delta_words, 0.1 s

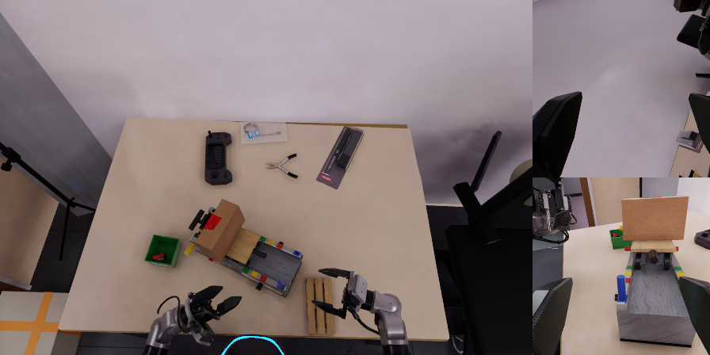R 133 898 175, -96 7 28, 29 9 95, 78. L -97 855 149, 84 -43 32, 49 86 -13, 78. Camera 1099, 0 88 48, 100 1 0

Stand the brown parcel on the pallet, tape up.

R right 0 tipaway 0 close 1 L left 20 down 7 away 14 tipnear 9 ccw 4 tipright 8 close 1
